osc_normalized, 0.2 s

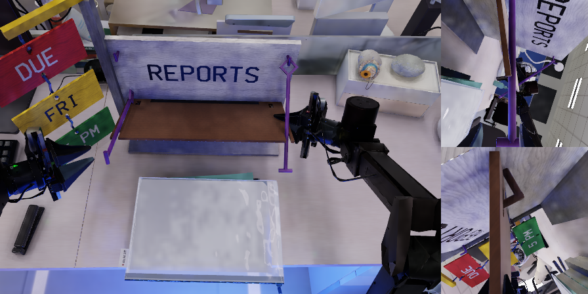R 482 -212 173, 53 81 -24, -46 4 -89, 6. L 386 206 237, 43 -88 -22, 33 -8 94, 28. Camera 6 -6 899, 49 -7 -87, -10 -99 3

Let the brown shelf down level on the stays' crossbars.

[0.000, 0.000, 0.000, 0.000, 0.000, 0.000, 1.00, 0.010, -0.001, -0.002, 0.003, -0.001, -0.004, 0.37]
